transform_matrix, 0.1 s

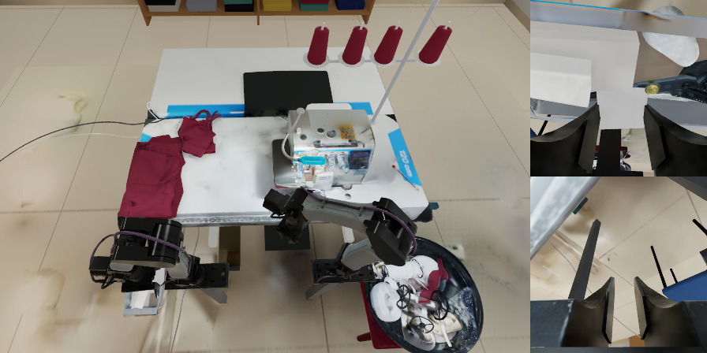R 109 -62 56, 8 -8 -99, -64 -77 1, 24. L 10 409 -40, -1 11 -99, 100 8 0, 50. Camera -179 42 971, 51 -3 -86, -4 -100 2
right matrix: 0.763 -0.642 0.077 0.109 -0.638 -0.767 -0.075 -0.062 0.107 0.009 -0.994 0.056; gripper: 0.024
left matrix: -0.077 0.997 -0.013 0.010 0.991 0.078 0.105 0.409 0.106 -0.004 -0.994 -0.040; gripper: 0.050

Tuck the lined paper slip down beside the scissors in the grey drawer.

right matrix: 0.763 -0.642 0.075 0.109 -0.637 -0.767 -0.077 -0.062 0.107 0.011 -0.994 0.056
left matrix: -0.091 0.996 -0.020 0.021 0.980 0.093 0.176 0.417 0.177 -0.003 -0.984 -0.029; gripper: 0.049
